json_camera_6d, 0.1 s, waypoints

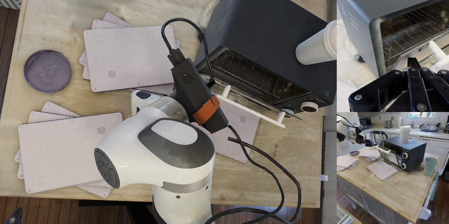R 101 -68 614, 57 -45 69, 55 83 9, 0. Camera 735, 26 -8 -96
{"arm": {"position": [0.101, -0.068, 0.614], "rotation": [0.613, -0.327, -0.720, 0.547, 0.833, 0.088], "gripper": 0.000}}

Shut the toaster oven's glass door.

{"arm": {"position": [0.110, -0.102, 0.619], "rotation": [0.627, -0.338, -0.702, 0.534, 0.842, 0.071], "gripper": 0.000}}
